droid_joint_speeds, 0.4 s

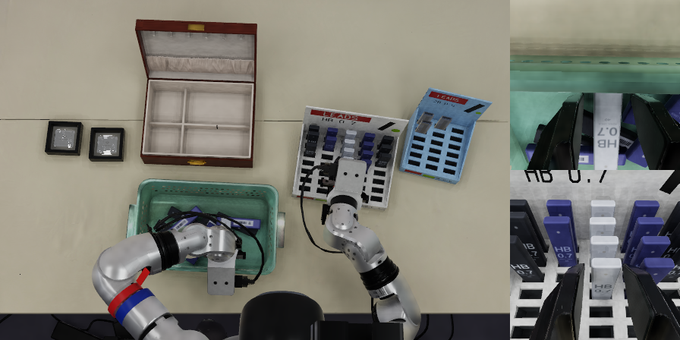R joints -37 -28 22 -10 62 40 -56, 389 -133 91, 89 -12 -44, -13 -99 1, 29. L joints -76 58 -86 -17 27 -21 -66, 222 100 17, 5 -1 -100, 1 100 -1, 34. Camera 1 35 1367, 28 1 -96, 3 -100 0

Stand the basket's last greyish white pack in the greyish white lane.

[0.00, 0.00, 0.00, 0.00, 0.00, 0.00, 0.00, 0.66, 0.01, 0.00, 0.00, 0.00, 0.01, 0.00, 0.00, 0.58]
